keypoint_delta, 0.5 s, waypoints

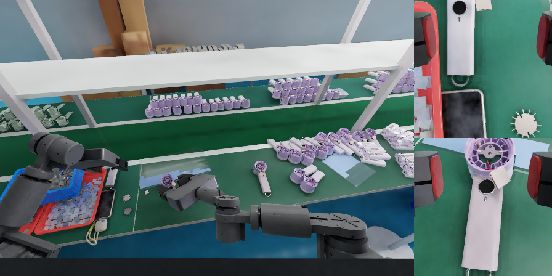R -176 757 488, -51 66 55, 78 9 62, 95. L -489 729 570, -8 87 49, 100 4 8, 106. Base. Camera 847, 0 68 74, 100 0 0

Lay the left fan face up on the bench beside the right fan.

R498527497511501509488500490 B500500500
